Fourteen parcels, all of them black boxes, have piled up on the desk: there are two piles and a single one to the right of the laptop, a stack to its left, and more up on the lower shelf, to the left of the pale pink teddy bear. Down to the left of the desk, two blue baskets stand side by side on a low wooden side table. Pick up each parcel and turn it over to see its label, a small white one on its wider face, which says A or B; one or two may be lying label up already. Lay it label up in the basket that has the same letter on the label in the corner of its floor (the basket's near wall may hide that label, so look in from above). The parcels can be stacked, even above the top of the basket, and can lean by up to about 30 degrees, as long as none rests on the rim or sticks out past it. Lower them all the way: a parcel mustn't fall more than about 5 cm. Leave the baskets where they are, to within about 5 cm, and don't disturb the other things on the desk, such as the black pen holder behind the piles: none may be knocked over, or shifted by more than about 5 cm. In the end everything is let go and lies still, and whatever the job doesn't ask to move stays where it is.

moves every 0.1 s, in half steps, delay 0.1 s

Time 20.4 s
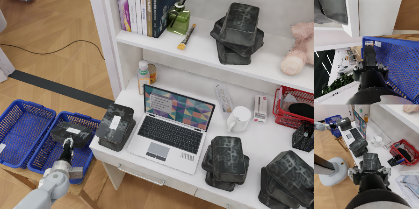C555 R618692309470588536577499564101e617625196 L396773385493544590487589456049e377694241

R532508489 L496526501
R522508490 L498522501499498503490e520512502
R520508489 L499516503e519512500
R518508490497502499500 L497512505
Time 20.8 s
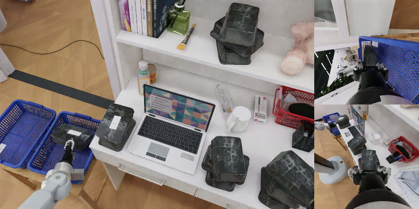C555 R624693307472589536577499563101e617625196 L396778385492544589487588455049e380696243

R514508491 L493508504
R512508492 L496510501
R514510491 L499510503
R514510491 L499510503
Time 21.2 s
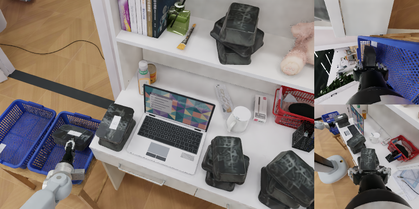C555 R626694306473590535578499563101e617625196 L396780385492545589487588455049e382697243

R508506493 L499506503
R503504495
R503504495
R503504495
